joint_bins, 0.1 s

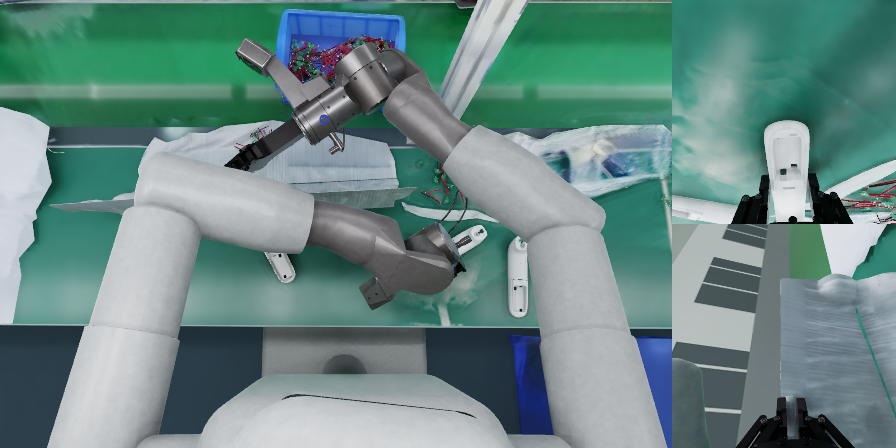R joints 68 6 -80 -52 97 66 52, 349 186 234, -55 82 -12, 23 2 -97, 9. L joints -80 -6 110 -90 58 -33 -45, 284 -195 18, 21 -35 -91, 86 50 0, 34. Camera 152 13 854, 21 1 -98, 1 -100 -1

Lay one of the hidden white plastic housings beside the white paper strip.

128 128 128 128 128 128 128 0 128 128 128 128 128 128 128 234
